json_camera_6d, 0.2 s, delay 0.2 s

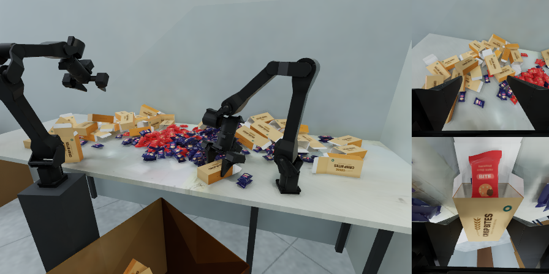R 37 121 764, -27 96 10, 60 25 -76, 65. L -511 -218 960, 4 37 93, 100 0 -5, 86. Camera 405, 0 -94 -35
{"right": {"position": [0.037, 0.121, 0.764], "rotation": [0.751, 0.149, 0.643, 0.600, 0.252, -0.760], "gripper": 0.065}, "left": {"position": [-0.511, -0.218, 0.960], "rotation": [0.022, -0.930, 0.366, 0.999, 0.004, -0.049], "gripper": 0.086}}

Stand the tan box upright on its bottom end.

{"right": {"position": [0.035, 0.101, 0.756], "rotation": [0.727, -0.028, 0.686, 0.671, 0.243, -0.700], "gripper": 0.063}, "left": {"position": [-0.511, -0.217, 0.960], "rotation": [0.023, -0.930, 0.366, 0.999, 0.005, -0.051], "gripper": 0.041}}
